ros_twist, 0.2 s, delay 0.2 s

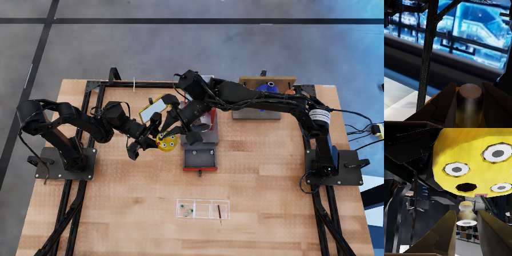R 35 112 250, -41 75 -52, -84 -53 -9, 13. L 26 118 181, -44 -90 0, 89 -43 -17, 16. Camera -308 19 1022, 43 1 -91, 2 -100 0

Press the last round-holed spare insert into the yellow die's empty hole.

right_twist: {linear: {x: -0.006, y: 0.011, z: -0.040}, angular: {x: -0.14, y: -0.01, z: 0.04}}
right_gripper: {position: 0.000}
left_twist: {linear: {x: 0.000, y: 0.000, z: 0.000}, angular: {x: 0.00, y: 0.00, z: 0.00}}
left_gripper: {position: 0.000}
